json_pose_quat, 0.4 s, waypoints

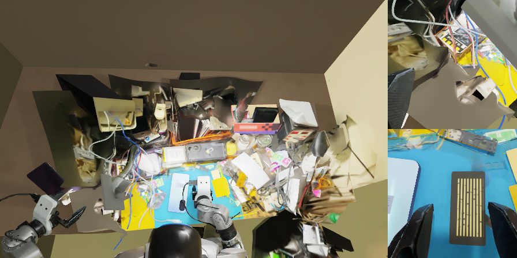R 262 -63 35, 65 7 -75, 6 -100 -5, 43. L 161 346 257, 70 -41 -59, -49 -87 3, 82. Camera 63 -18 1055, 41 -1 -91, 2 -100 2
{"right": {"position": [0.262, -0.063, 0.035], "rotation": [0.032, -0.936, -0.018, -0.351], "gripper": 0.043}, "left": {"position": [0.161, 0.346, 0.257], "rotation": [0.129, 0.863, -0.219, 0.436], "gripper": 0.082}}

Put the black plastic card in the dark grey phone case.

{"right": {"position": [0.267, -0.071, 0.011], "rotation": [0.016, -0.935, -0.007, -0.354]}}
